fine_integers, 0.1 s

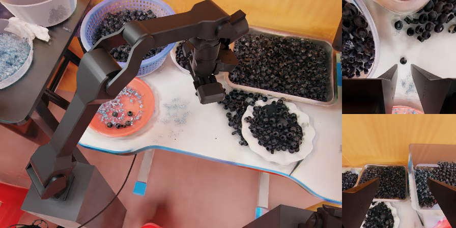R 349 -309 298, 79 -2 -61, -1 -100 2, 86. L 336 11 44, -1 2 -100, -90 -43 0, 23. Camera -123 -3 712, 47 10 -88, 21 -98 0
34933,-30938,29829,27948,42,13831,8600,33571,1113,4371,-26481,16772,294,2267

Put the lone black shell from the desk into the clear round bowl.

34933,-30941,29833,27947,41,13833,8600,33563,1120,3079,-26477,16768,339,2328
